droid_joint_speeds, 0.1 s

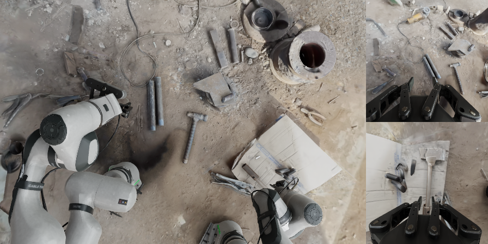R joints -33 -18 30 -172 22 155 78, 307 -355 103, 1 0 -100, -98 22 -1, 32. L joints 14 -63 9 -166 1 125 13, 317 412 363, 40 1 -92, 10 -99 3, 59. Camera 303 144 1172, 8 3 -100, 49 -87 1

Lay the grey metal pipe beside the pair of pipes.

[-0.24, -0.55, -0.54, 0.20, -0.46, -0.80, -0.76, 0.60, 0.47, 0.29, 0.23, 0.00, 0.29, -0.16, 0.12, 0.32]
